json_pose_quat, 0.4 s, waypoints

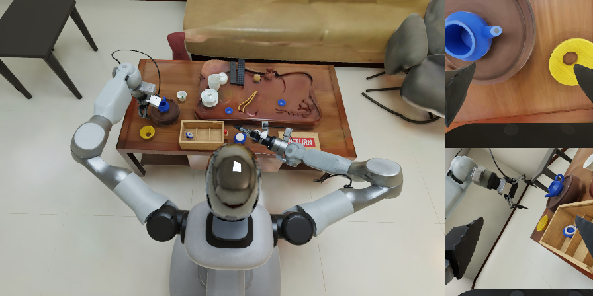R 467 -21 209, 41 91 4, 48 -18 -86, 85. L 591 407 133, 13 -6 -99, -96 24 -14, 91. Camera -157 22 1176, 47 1 -88, 4 -100 1
{"right": {"position": [0.467, -0.021, 0.209], "rotation": [0.639, -0.692, -0.041, -0.333], "gripper": 0.085}, "left": {"position": [0.591, 0.407, 0.133], "rotation": [0.034, -0.612, 0.787, -0.065], "gripper": 0.091}}

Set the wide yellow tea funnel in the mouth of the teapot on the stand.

{"right": {"rotation": [0.639, -0.692, -0.041, -0.334]}, "left": {"position": [0.548, 0.450, 0.111], "rotation": [-0.047, -0.747, 0.646, -0.148], "gripper": 0.092}}
